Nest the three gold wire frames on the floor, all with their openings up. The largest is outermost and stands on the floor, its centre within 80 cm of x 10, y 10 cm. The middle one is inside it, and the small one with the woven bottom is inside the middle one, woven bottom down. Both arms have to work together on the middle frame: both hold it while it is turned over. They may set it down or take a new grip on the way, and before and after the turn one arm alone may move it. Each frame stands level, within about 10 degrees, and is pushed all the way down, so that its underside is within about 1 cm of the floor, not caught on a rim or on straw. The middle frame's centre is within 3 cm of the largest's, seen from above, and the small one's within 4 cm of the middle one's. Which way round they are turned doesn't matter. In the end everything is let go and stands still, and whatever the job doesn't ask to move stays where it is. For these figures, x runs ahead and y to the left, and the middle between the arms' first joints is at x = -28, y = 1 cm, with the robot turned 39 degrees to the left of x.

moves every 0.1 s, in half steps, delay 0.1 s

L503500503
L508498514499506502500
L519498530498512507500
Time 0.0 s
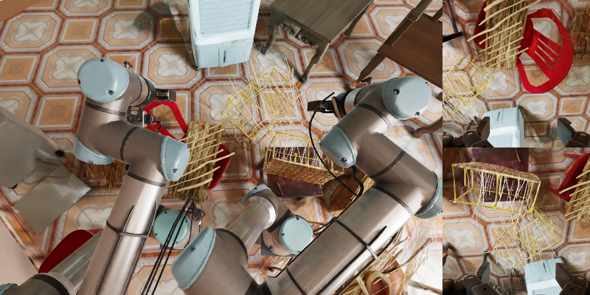C568 R585648345501588547400498505087 L452645353502587549400500504088

L532496551497522511500
L548494575496532516500
L565496597496542520500
L580502620495552525500
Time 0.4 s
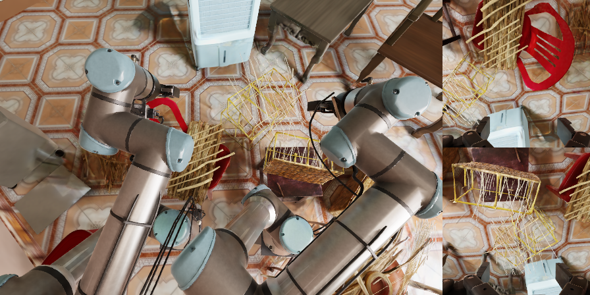C568 R585648345501588547400498505087 L456645360502588548401495514088

L599510639494560527500
L615522657492568530500
L630536674491576532500
L646552685492582534500
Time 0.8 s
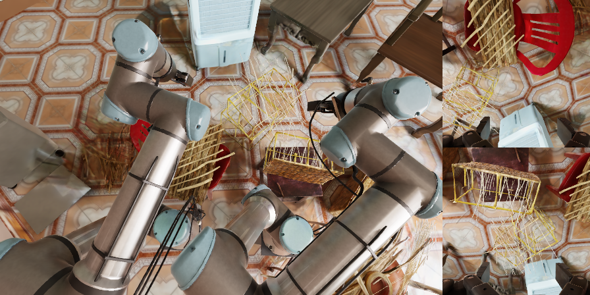C568 R585648345501588547400498505087 L468646376504590544409485539088

L662572695492588536500
L628562651494568529500
L639580654494572529500
L651600659494576529500
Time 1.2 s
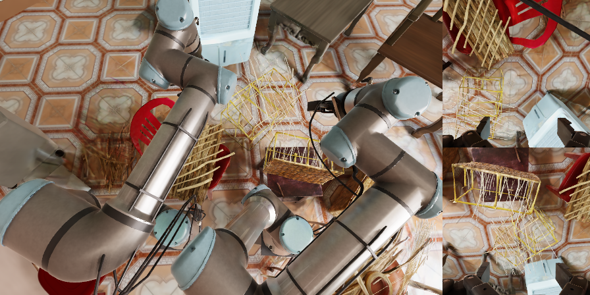C568 R585648345501588547400498505087 L485653397505592540429475566088

L671628672493586531500
L640608637493570525500
L651632640494576527500
L661656639494580529500
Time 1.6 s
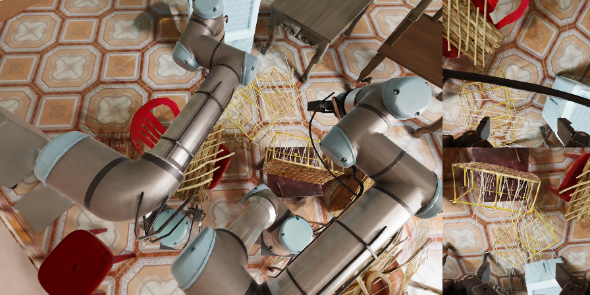C568 R585648345501588547400498505087 L503667416506593535457471586088

L629628609494564523500
L645656613495572525500
L655682610493576525500
L624650586496562520500
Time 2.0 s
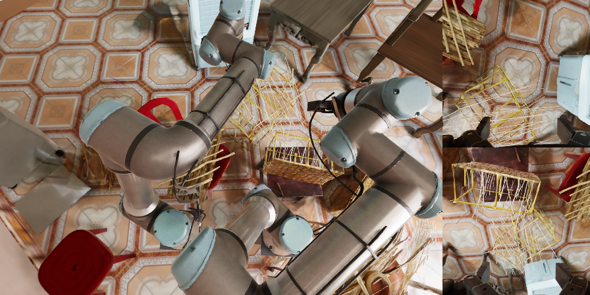C568 R585648345501588547400498505087 L520684430506595531488470595088

L637678586494570521500
L641700580494574521500
L613662562495560516500
L621686559495564518500
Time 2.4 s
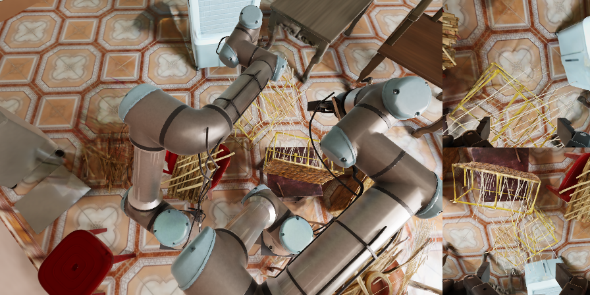C568 R585648345501588547400498505087 L536705441506596527518473594088

L623702553495568518500
L627726547495574518500
L600682534496558514500
L597686525496558514500
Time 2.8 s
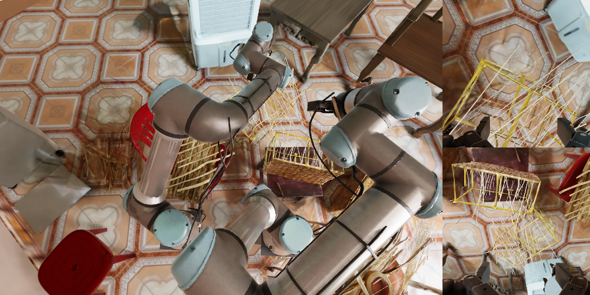C568 R585648345501588547400498505087 L550729447506597523545477586088

L589684519496556514500
L587688511496556514500
L581684507496554514500
L570666502495548512500
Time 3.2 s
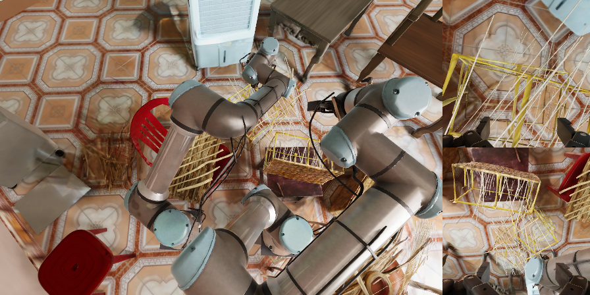C568 R585648345501588547400498505087 L560750449505598520565481574088

L556638498497540509500
L539602499498528507500
L525566499497518503500
L514540498499510502500
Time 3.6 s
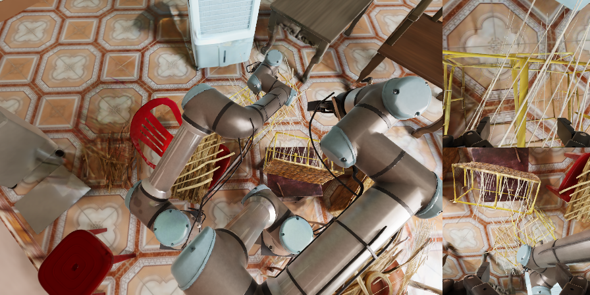C568 R585648345501588547400498505087 L566766449504598518576485563088

L508522500
L506512498
L504506499
L502504499
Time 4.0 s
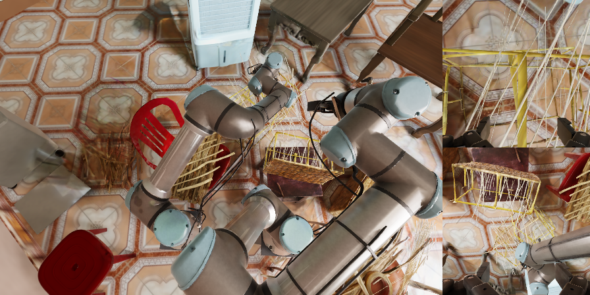C568 R585648345501588547400498505087 L567768449504598518578486561088

hold
hold
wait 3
L501508504500500500486
L502514508500500500486
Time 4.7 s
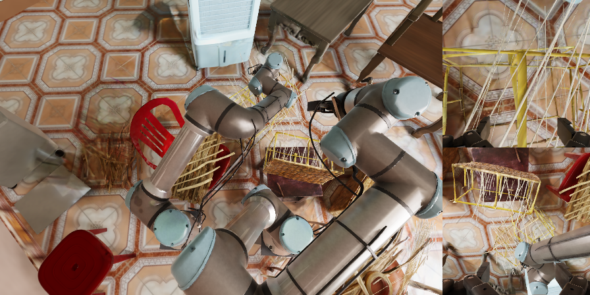C568 R585648345501588547400498505087 L567768449504598518578486561088

L502526512500500500467
L503534516500500500467
L501540516500498500464
L501544516500498500467
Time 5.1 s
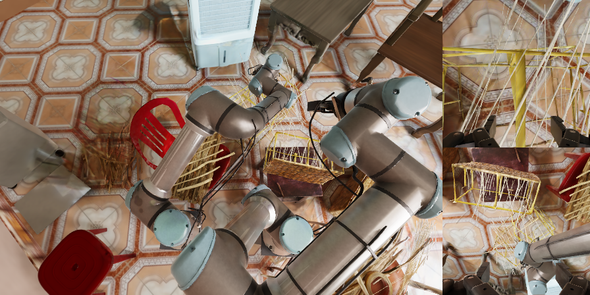C568 R585648345501588547400498505087 L568772450504598518578486561061

L500544513500498500479
L501542510500498500486
L500536508
L500530506
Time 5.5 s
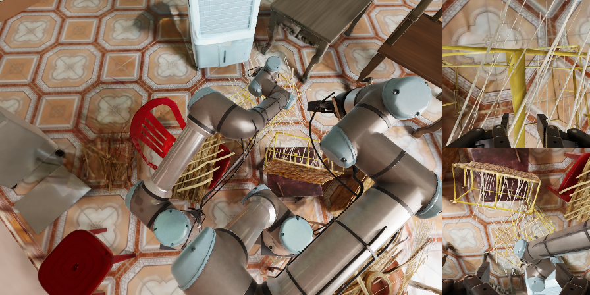C568 R585648345501588547400498505087 L568777452504598518577486562041

L499520504500500500482
L499512504500500500481
L499506502500500500481
hold
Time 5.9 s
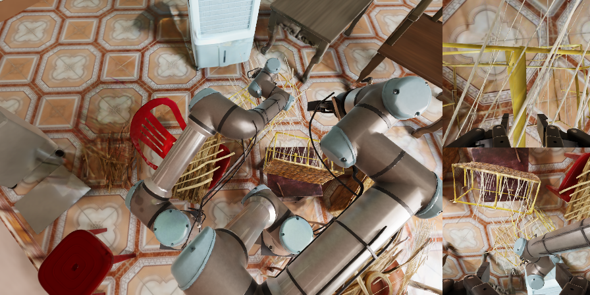C568 R585648345501588547400498505087 L569779452504598518577486562028

L498502501500500500494
hold
hold
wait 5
L500498500500500500478
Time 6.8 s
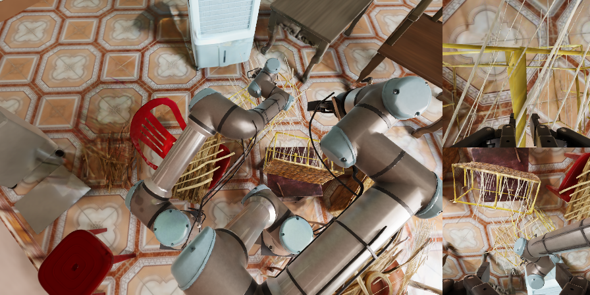C568 R585648345501588547400498505087 L568779452504598518577486562022

L500498500500500500478
L500496500500500500478
L500496500
L500494500500500500491
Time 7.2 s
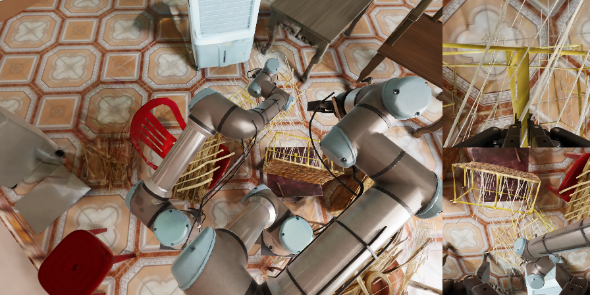C568 R585648345501588547400498505087 L568779452504598518577486562007

L500492500500500500493
L500468500500500500493
L500442500500500500493
L496396499
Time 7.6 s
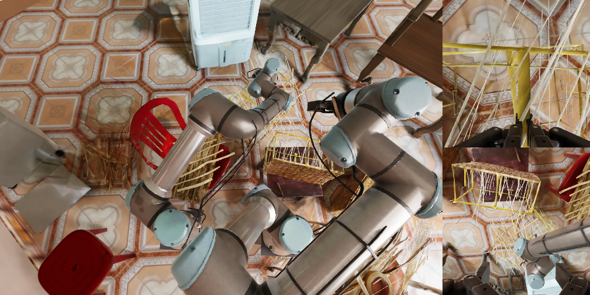C568 R585648345501588547400498505087 L568779452504598517577486562008

L493356498
L481330493501498498493
L484360495
L476350489
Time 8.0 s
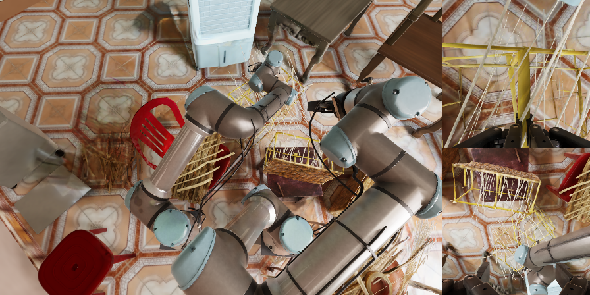C568 R585648345501588547400498505087 L567763451504598517577486562008

L466346483499496498493
L458330477500494500493
L463362482
L458356477500492500493
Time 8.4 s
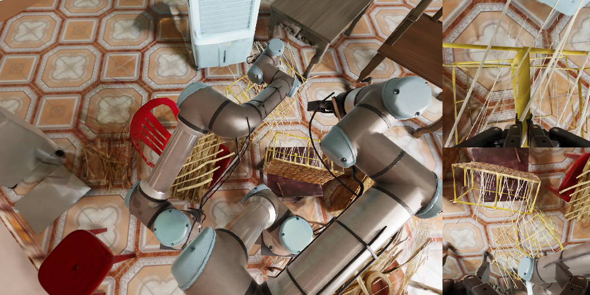C568 R585648345501588547400498505087 L563745449504598517576486563008

L450352473502492499493
L442338467502490499493
L452368473501492498493
L447362470499490498493
